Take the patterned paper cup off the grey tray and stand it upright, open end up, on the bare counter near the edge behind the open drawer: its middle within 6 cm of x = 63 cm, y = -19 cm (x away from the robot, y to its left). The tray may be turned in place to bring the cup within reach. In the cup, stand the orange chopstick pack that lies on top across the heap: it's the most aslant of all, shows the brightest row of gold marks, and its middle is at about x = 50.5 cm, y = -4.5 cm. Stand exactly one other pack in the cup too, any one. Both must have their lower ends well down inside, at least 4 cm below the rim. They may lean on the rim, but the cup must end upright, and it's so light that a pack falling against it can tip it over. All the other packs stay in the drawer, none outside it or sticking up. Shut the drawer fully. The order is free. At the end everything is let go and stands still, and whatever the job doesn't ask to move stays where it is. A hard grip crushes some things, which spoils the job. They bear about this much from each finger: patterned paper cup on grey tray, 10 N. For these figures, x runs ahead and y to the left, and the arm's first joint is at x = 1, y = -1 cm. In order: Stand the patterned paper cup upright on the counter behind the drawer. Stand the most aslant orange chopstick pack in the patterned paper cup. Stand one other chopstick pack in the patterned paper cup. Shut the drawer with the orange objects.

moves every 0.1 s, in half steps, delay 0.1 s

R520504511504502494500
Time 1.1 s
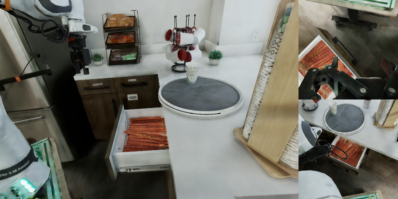C530 R421562412498597476427515566089e359475330

R537508523508504488500
R575514546517508476500
R606516561523514467500
R634520578529518457500
R647522588531520453500
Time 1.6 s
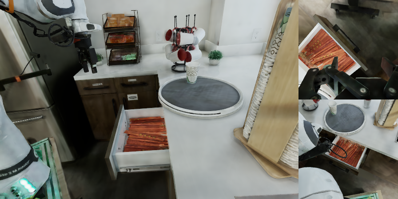C530 R434564421511599487432517572089e361474333

R653522595534520449500
R653520599534520449500
R651522602536520449500
R651522604535520451500
R651526608537518453500
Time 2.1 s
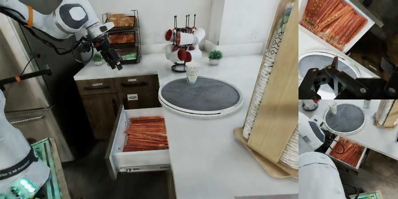C530 R466567440547588507450520584089e371474344

R647526610537518455500
R607518589529512469500
R606514587529512473500
R582504570523510479500
R600500579527510473500
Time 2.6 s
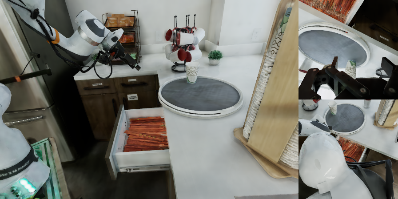C530 R486571453566573516461516591089e387475354

R580500566523508479500
R604504581529510473500
R627508592533514465500
R655516603533516459500
R671528611533516461500
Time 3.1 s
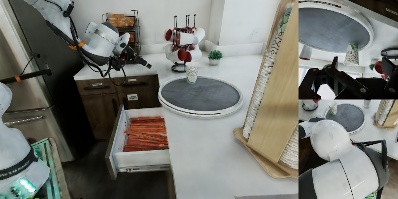C530 R505572464581554522470507595089e405483362

R669544605527514471500
R665552595521510477500
R646552574514506486500
R630546558508504490500
R601532539506502492500
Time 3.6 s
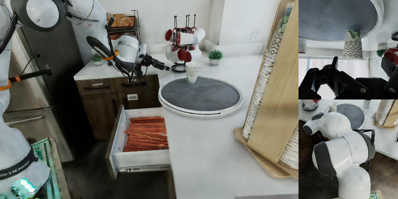C530 R530582475587544522475501597089e423497371

R579518528504500494500
R549506523
R529496521
R515492518
R510490516498496496500
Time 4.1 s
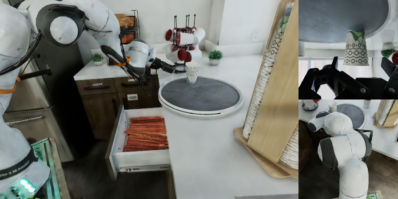C530 R537585477588542522477499597089e429504374

R506494512
R504498508
hold
hold
R500502496
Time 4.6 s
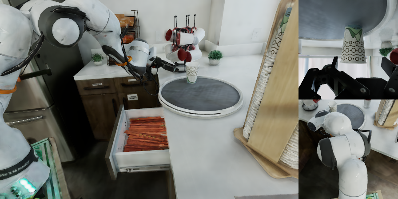C530 R538584479588541523475500597089e430505376

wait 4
R518508509
R535518519
R561532526500498500500
R579544530
R589550531
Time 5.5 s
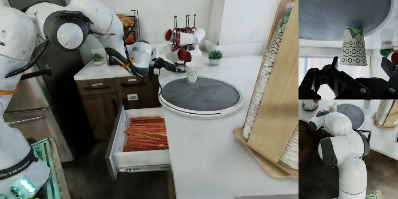C530 R545587481588541523474501597089e433512377

R591548531
R581542530
R573534530
R563528528
R559524526
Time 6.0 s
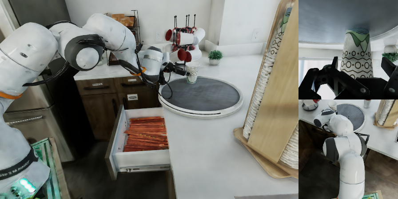C530 R558594484588540524473502596089e439526381

R554522518
R550524509
R538518505504502502500
R526512505504502504500
R516506504504502504500
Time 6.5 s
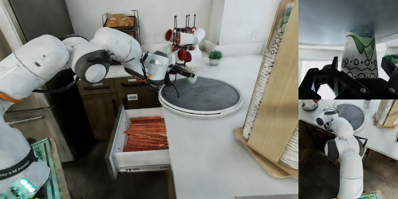C530 R564597485588540524473502596089e442535383

R510500504504504504500
R506500502504504504500
R504502502504504504500
hold
R502504500
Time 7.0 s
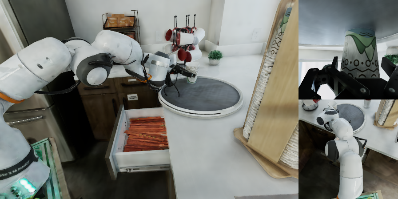C530 R565597486588541524473501596089e442537383

hold
hold
hold
hold
hold
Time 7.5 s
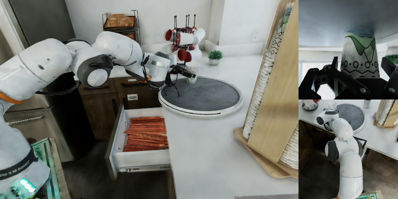C530 R565597486588541524474500596088e442538384

R500498496500500500493
R500500496500500500493
R500500496500500500495
hold
hold
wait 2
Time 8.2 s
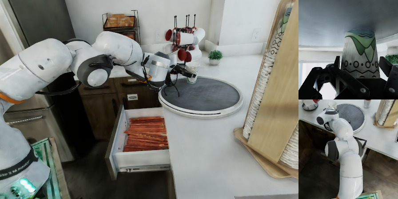C530 R565597486588541524474500597081e442538383

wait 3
R496486498
R492474496
R492464494
R492456492
R488446490
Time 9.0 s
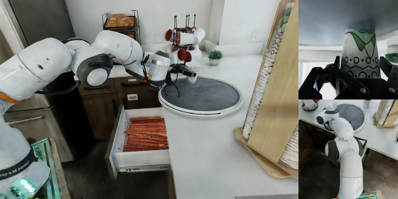C530 R565594486588540524474499596081e442536383

R484442490
R486444492
R488450496
R490468494
R490484494
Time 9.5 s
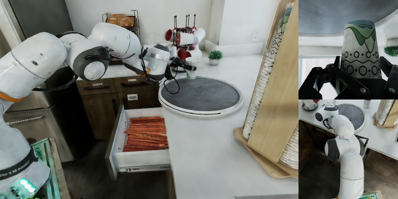C530 R565584487588540525473499596081e441531382

R492496492
R492500490
R494500490
R494498490
R494496492
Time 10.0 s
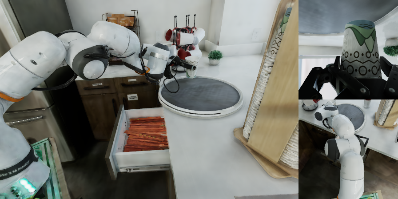C530 R564584486588541525473499596081e441530381

R496494494
R498496494
R500498496
hold
hold
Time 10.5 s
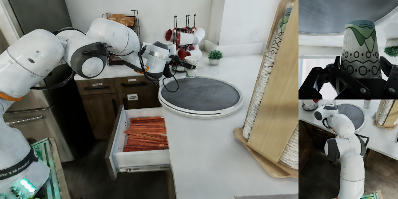C530 R563583485588541524474500596081e441528381

hold
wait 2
R491498482500506500500
R481498461500510500500
R464494421500518500500
R451490387502524498500
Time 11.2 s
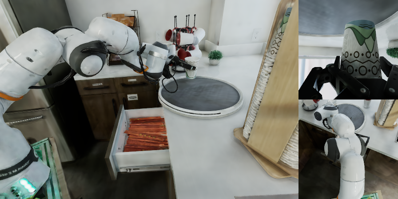C530 R562585480589542518479501598081e438522378

R438486352502530498500
R427484328502534496500
R419484316502534496500
R413484311502534496500
R411486313502534496500
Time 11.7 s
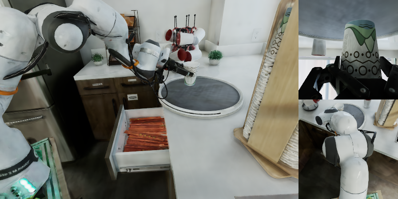C530 R554585453590543499500501600081e431505371

R411486317502534496500
R411486323502536496500
R411486327504536496500
R413486333504536496500
R417486335504534496500
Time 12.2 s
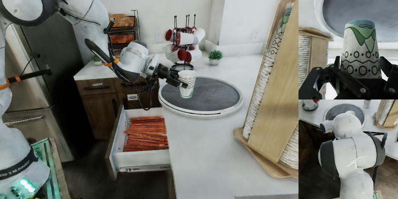C530 R540584413587541474527503596081e417488361

R423490344504532496500
R430494350506530496500
R449526392506522496500
R468558435506514496500
R487572482506506496500
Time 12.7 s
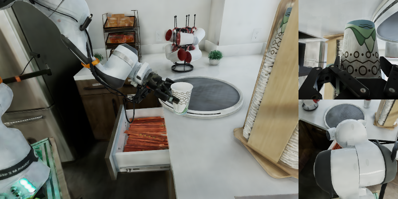C530 R529589385581542458545503589081e410483356

R504574516506500496500
R517562533504496494500
R523554539504494494500
R523546541504492492500
R523540543504492492500
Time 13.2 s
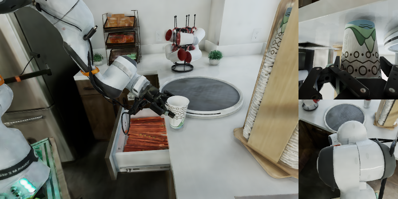C530 R526600382579542456547504588081e414485357

R523526545504492492507
R525516545506492494507
R527506547506492494505
R527502545506492492500
R527502545506492492500
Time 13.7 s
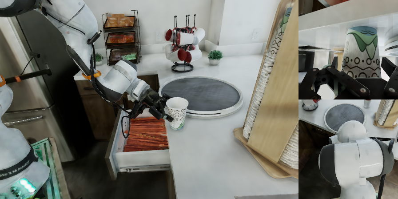C530 R526602383579542456547503588089e416486358

R527502545504492494500
R523506539504494496500
R517506529
R510506514
R504504504
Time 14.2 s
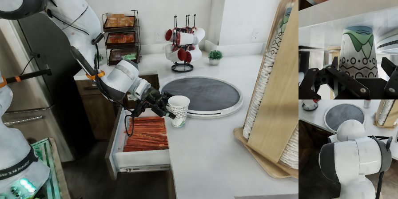C530 R529603388582541459545500589089e417487360

hold
R498498498
R498496496
R498496496
R498496496
R498496496
R498496496
R498496498
R498496498
R498496498
R498496498
R496498498
R496498498
R496500498
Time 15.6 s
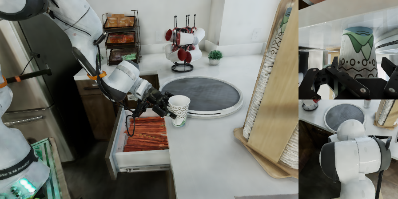C530 R530603388582541459545500589089e418488360

R496500498
R496502498
R494502498
R496502500
hold
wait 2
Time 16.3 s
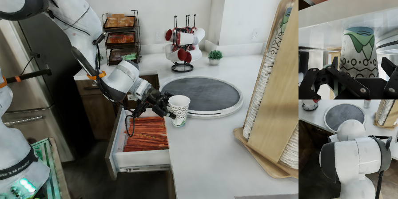C530 R529602388582541459544500590089e416487359

hold
R482490505
R464482509
R445472516
R433466522
R411462533500502504500
R395460539500502508500
R399476539505502528460
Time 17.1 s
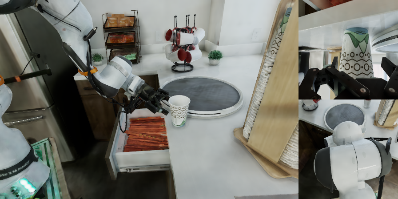C530 R518599394581544461544500590089e410483358

R411494533513502546460
R429510528518502561460
R443520522522502567468
R449530521522502569477
R453538523522500571487
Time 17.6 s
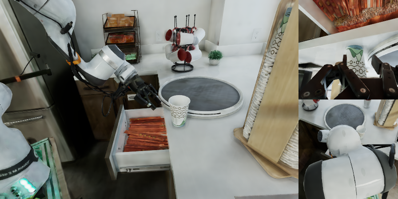C530 R502600400558574466544506589045e401479355

R457556525524500571500
R463570529524500571500
R475604525524500569500
R485638524522500567500
R497652522520500561500
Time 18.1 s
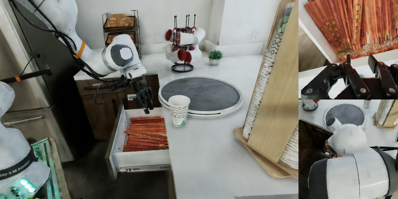C530 R493611401521595478541511591042e406481354

R503652520516500553500
R507624520515500540500
R505598518511502532500
R505562520507502520500
R503536520504502514500
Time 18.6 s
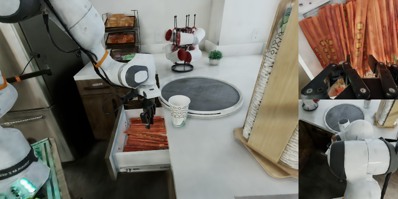C530 R493631400498599486538514592042e421489354

R501520520502502510500
R499512518502502508500
R498512514502502508500
R498514510500502508500
R498514506500502508500
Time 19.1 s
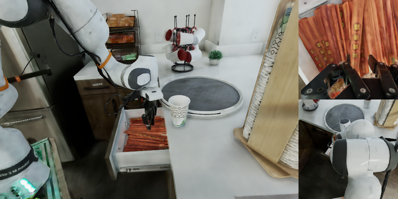C530 R493633403497599488538513592042e424491355

R498512502498502506500
R498506502
hold
hold
R498496498
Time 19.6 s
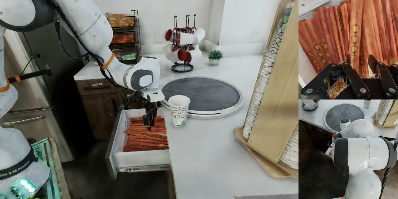C530 R493634403494599487538514592042e426492355

R498496498
R498496498
R498496498
R498496498
R498496498
R498496498
R498496498
R498496498
R498496498
R498498498
R498498498
R498498498
R496500498
R496500498
R496500498
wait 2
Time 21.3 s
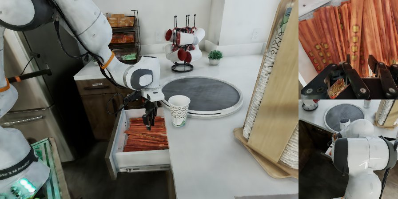C530 R493634403494599487538514591042e426492355

hold
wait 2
R500522496500500500494
R500544494500500500494
R500558492
R506570494
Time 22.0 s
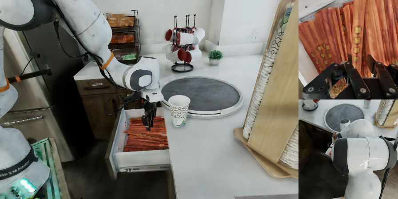C530 R491635401493599486538516591036e426493355

R510570498
R514564500
R516558502
R518552505502498496500
R514548504502498494500
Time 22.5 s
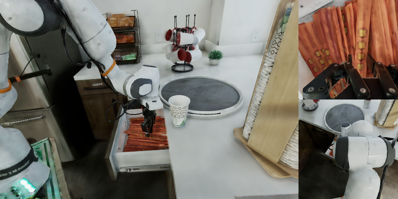C530 R490644399492599486539516591036e430496356

R512548504502498494500
R512540504502498494500
R512532506
R514524506504496496500
R514520506502496496500
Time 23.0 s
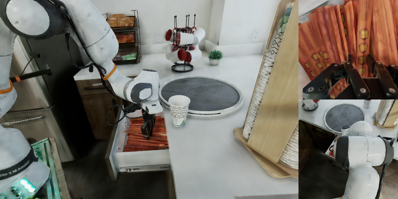C530 R490647399492599486540516590036e431498357

R514520506502496496465
R514520506502496496465
R512518504502498496468
R510514504502498498478
R508510502502500500481
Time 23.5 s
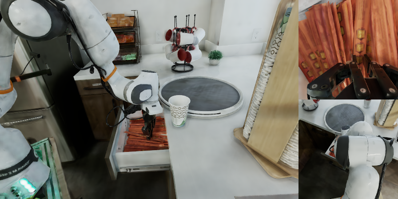C530 R491648400494599487538515591020e432498357

R508510502500500500481
R508510502500500500481
R508510502
R508510502
R508510502
R508510502
R508510502
R508510502
R504496500
R502482498
R508470500
R512458502
R512458500
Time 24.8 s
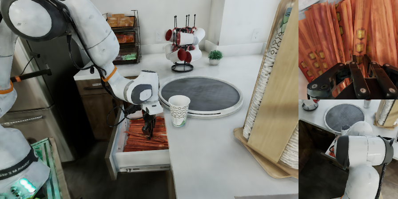C530 R492647400495599487539514591020e432498357

R504462498
R494468494
R490472494
R488474494
R488476494
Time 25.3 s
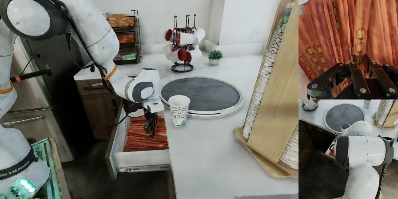C530 R493645400496599487539514591020e431497357

R490482496
R492490498
R492498498
R492504498
R494504498
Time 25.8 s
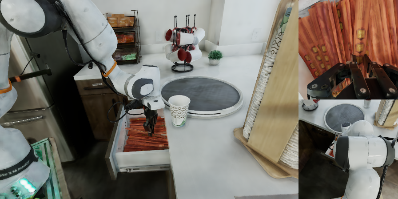C530 R492643400494599486538515591020e430496356

hold
hold
hold
R504500502
R504500502
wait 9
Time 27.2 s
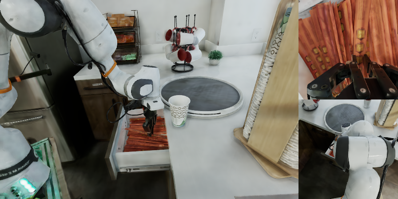C530 R492643400494599487538515591020e430496356

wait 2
R494496500504510498490
R488488498506518496490
R478476489510536492490
R471462481512550490490
R463448475512556488490
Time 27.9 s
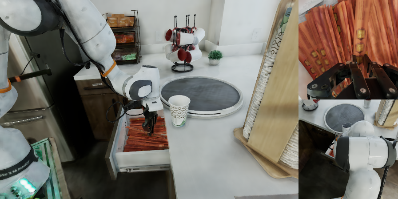C530 R492642400495600493550508586020e427493355

R457440473512558486490
R459406475504542484490
R463374479499526480490
R478334485489510474490
R488308490483500469490
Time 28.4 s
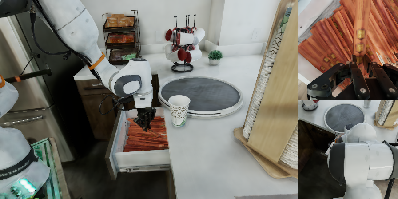C530 R489623398507600498568497573020e410482351

R508298486473492461490
R529298481465486453490
R549312473460482445490
R561328470458480441490
R569338470458480439490
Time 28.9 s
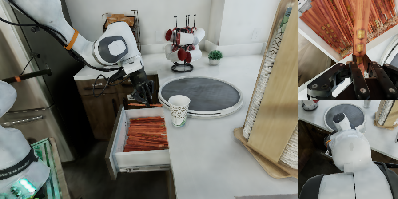C530 R497590396536592485557491582020e388475349

R573342474458480437490
R575340478458480437490
R579336482458480435490
R584336486458480435490
R588338491460480433490
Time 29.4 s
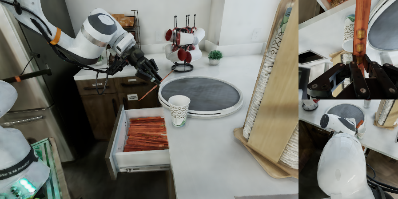C530 R512559393574561474537495593020e378473347

R604360487464480437490
R621380484468482441490
R625420480475486455490
R627454480483490467490
R608482487491494478490
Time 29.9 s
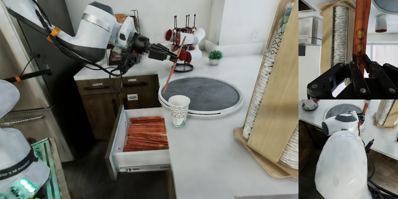C530 R528541388591533474526503596020e378473348

R592494493496496484490
R566496500498498488490
R546494507500498492490
R532490511500498492490
R526488511500500492490
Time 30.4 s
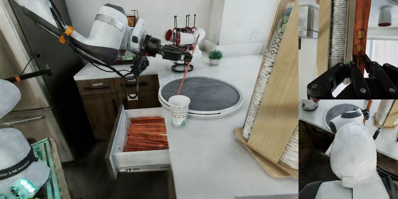C530 R536542386592529475525505597020e387474348

R524488509500500492490
R522490509500500492490
R520494509
R514498508
R508500508
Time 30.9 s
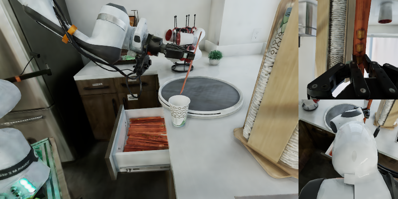C530 R539541386593526475525504597020e388474348

R502500506
hold
hold
R496498498
R496498496
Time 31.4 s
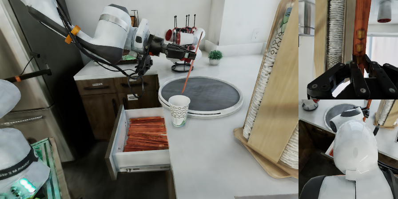C530 R540541387593526475525503597020e389474348

R496498496
R496498496
R496498496
R496498496
R496498496
R496498496
R496498496
R496498496
R496500496
R496500498
R496502496
R498502498
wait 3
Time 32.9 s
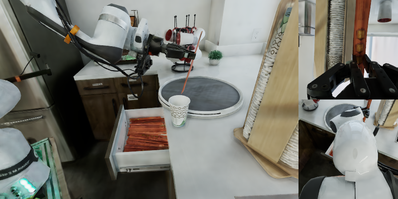C530 R539541387593526475525504597020e390474348

hold
R500522500
R500544500
R502574502
R506598504
R510614510
R512622514
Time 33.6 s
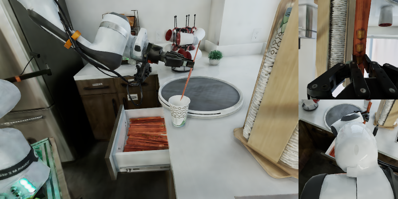C530 R538554385593525475525504597020e394476348

R511616518
R511606518
R511586518
R512570516
R510556516
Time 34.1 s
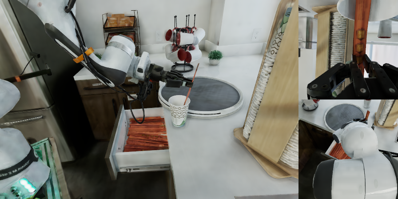C530 R538570385593526474525504597020e403478349

R508548514
R506534514
R506524514
R506516514502498500519
R506512514502498500519
